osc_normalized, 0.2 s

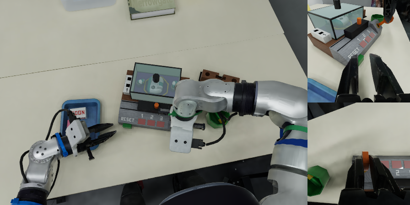R 228 -55 76, -19 8 -98, 35 94 1, 8. L 276 119 77, 21 -93 -29, -98 -22 0, 15. Camera 104 41 686, 34 -8 -94, -23 -97 0

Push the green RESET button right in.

[0.006, -0.008, 0.000, 0.000, 0.000, 0.000, 1.00, 0.000, 0.000, 0.000, 0.000, 0.000, 0.000, 0.61]
